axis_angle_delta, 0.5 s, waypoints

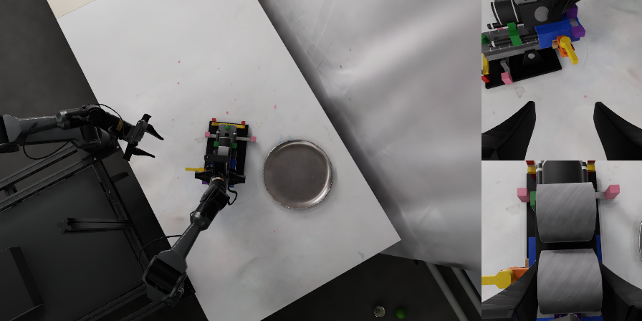R 345 -30 134, 28 43 -86, 83 -56 -1, 48. L 182 141 165, 47 -61 -64, -79 -61 0, 59. Camera 310 -223 1442, 8 14 -99, 88 -48 0

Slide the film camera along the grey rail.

right position: 1.8 2.0 1.8; rotation: 0.55 -0.81 -0.22 3.7; gripper: 3.4
left position: 0.0 0.0 -0.1; rotation: -0.13 0.24 0.96 0.3; gripper: 6.0
